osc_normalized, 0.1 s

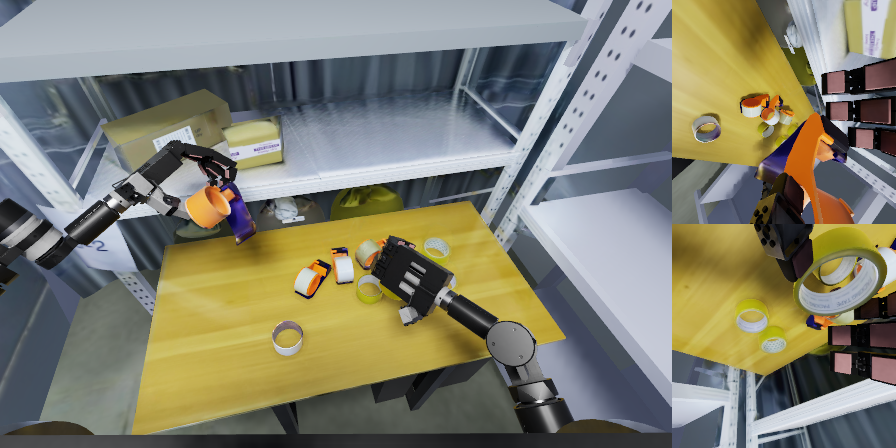R 570 -205 190, 16 46 -87, 99 -1 17, 62, tips -37 89 159, 5 170 193, -28 175 155, -26 194 127. L 650 277 420, -20 -96 18, -90 25 36, 55, tips -40 -88 164, 2 -172 179, -30 -185 151, -33 -186 110. Base. Camera 113 -3 932, 67 -1 -75, 0 -100 1

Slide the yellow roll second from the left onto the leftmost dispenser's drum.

[-0.016, 0.261, 0.229, 0.304, 0.070, -0.014, -0.04, 0.000, 0.000, 0.000, 0.000, 0.000, 0.000, 0.000, 0.000, 0.000, 0.000, 0.000, 0.000, 0.000, 0.000, 0.000, 0.000, 0.000, 0.000, 0.13, 0.000, 0.000, 0.000, 0.000, 0.000, 0.000, 0.000, 0.000, 0.000, 0.000, 0.000, 0.000, 0.000, 0.000, 0.000]
